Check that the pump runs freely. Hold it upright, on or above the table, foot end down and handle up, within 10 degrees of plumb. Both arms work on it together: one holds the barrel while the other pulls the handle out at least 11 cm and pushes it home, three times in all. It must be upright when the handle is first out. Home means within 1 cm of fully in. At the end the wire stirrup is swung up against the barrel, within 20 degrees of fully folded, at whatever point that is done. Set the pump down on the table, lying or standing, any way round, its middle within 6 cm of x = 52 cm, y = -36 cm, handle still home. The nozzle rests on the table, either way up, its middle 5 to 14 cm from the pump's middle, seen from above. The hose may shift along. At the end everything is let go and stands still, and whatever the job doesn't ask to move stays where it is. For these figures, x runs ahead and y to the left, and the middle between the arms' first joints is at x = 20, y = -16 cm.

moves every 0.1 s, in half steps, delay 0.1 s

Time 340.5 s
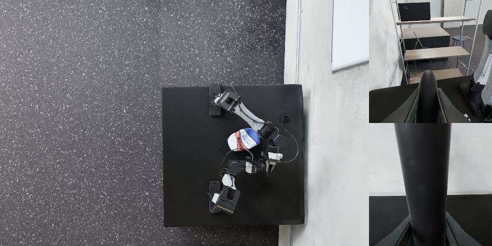C592 R611964172600501497497496400029 L607917174486509401401503515019

R501482512508494497490 L512646497516498512490
R502482510508496497490 L512568497516498514490
R501486507508496497490 L511506496516498514490
R499488506505496498490 L510436498512498512490
L507386499507498510490
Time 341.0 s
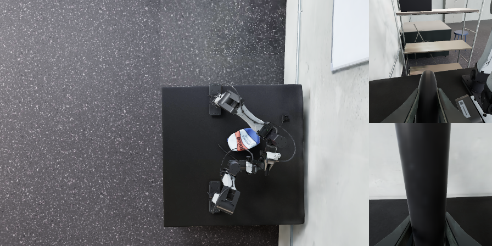C592 R611961174600500501501501400029 L608925174487515402401501513019

R499512493495504502490 L504342497501500507490
R498524486491506505490 L501318498496502505490
R499526484491508505490 L502332496494504504490
R499526484491508505490 L502352496494504504490
R499524484493508506490 L502398496495504502490
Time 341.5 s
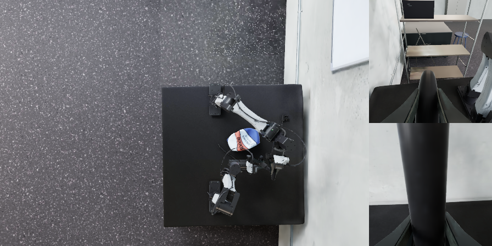C592 R611958176600498503504503400029 L609891174488518402401498512019

R498522486494506504490 L502434496496504503490
R499524484491506505490 L495494502492504498490
R498526486489506504490 L489544508488504497490
R499524488489504504490 L486608511490502498490
R500508500493500501490 L490658513
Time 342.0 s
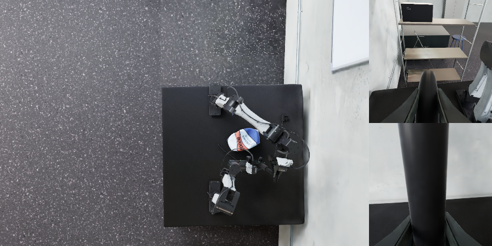C592 R611961173600500499499502400029 L610893173486515402401497514019

R502488510 L501702507506498505490
R502480514504494495490 L512738497513496510490
R502478514508494497490 L516730494515496511490
R502480514508494497490 L515710496516496512490
R503478512509496495490 L512626497516498512490
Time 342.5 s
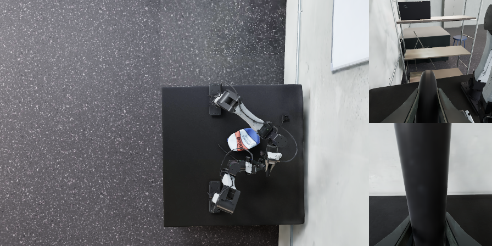C592 R611964172600501498498496400029 L607920174486509401401504514019

R501478512509496495490 L512560497516498512490
R502482510506496496490 L512536499515498511490
R500490504 L510532498510498511490
R499496502 L510540498508498511490
L510542498507498512490
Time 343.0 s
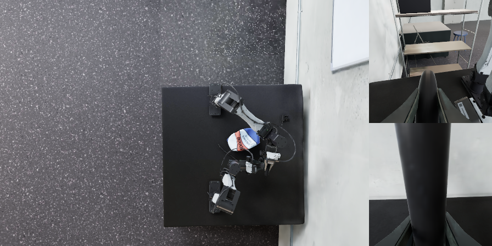C592 R611962173600500500500499400029 L607924174486513402401503514019

L510542498507498512490
L510542498509498513490
L510542498509498513490
L510540498508498511490
L507536499508498511490
L504530500507498510490
L503522499505498509490
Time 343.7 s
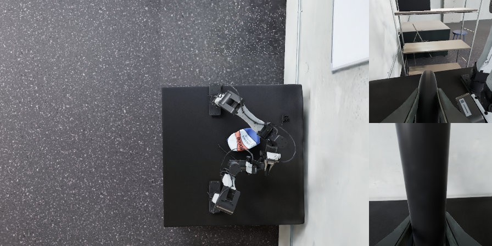C592 R611961174600499500500500400029 L608927174485514402401502515019

L502518501504498506490
L502516501504498506490
L502516501504498506490
L502514501504498506490
L502514501504498506490
L502514501504498506490
L500514500504498506490
L500514500504498506490
L500514500504498506490
L502514501504498506490
L502514501504498506490
L502514501504498506490
L500514500504498506490
L502514501504498506540
L502514501504498506540
L503506499500498500531
R503502484508510502490 L500462500492500485505
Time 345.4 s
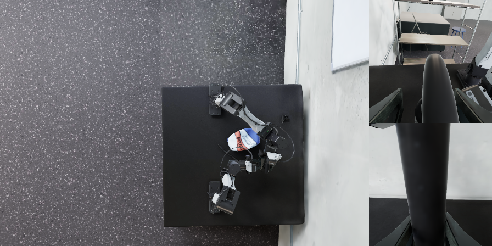C592 R610961176600499505505495400029 L609936174486520403401488512058

R504502482510512502490 L497450501489502481500
R504500482510510502490 L496452503489502481500
R503496484511510501490 L496452503490502484500
R502494486510508498490 L495458502492502485500
R502498492504506500490 L497466501493502488500
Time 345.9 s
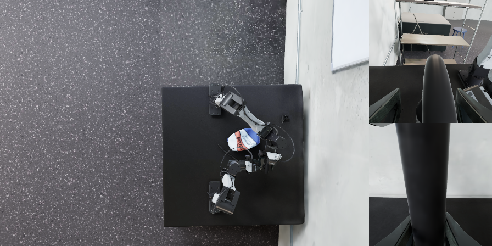C592 R610962175600500503503498400029 L609933174486518403401492512060

R502500496 L497480501494502493500
L501492516
L503494530
R502504496499498506490 L507492565502502501500
R504508491499498515490 L516494598
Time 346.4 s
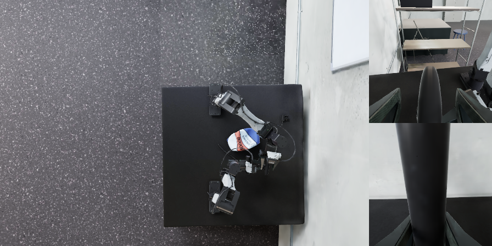C592 R610962174600501501501498400029 L609928176487515402401498513060

R508514479506498529490 L528512615512502499500
R512514470517498539490 L536534616520506496500
R514514471529500547490 L554554607527508484500
R516518475535500552490 L576568597529512472500
R517526482533500557490 L591596593534512465500
